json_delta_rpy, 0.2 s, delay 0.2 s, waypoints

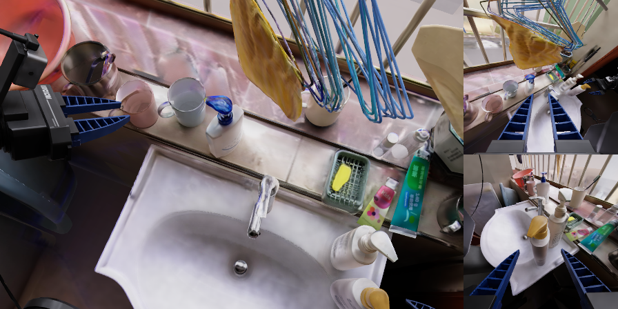R 226 -245 129, 39 79 -47, 90 -44 0, 87. L 320 281 353, 63 -62 -47, -52 -78 34, 31. Camera 165 34 859, 31 13 -94, 39 -92 0

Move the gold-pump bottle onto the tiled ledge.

{"right": {"position": {"x": 3.0, "y": 3.5, "z": -4.5}, "rotation": {"roll": 0.0, "pitch": 0.2, "yaw": -0.4}}, "left": {"position": {"x": 0.0, "y": 0.3, "z": 0.2}, "grip": 0.31}}
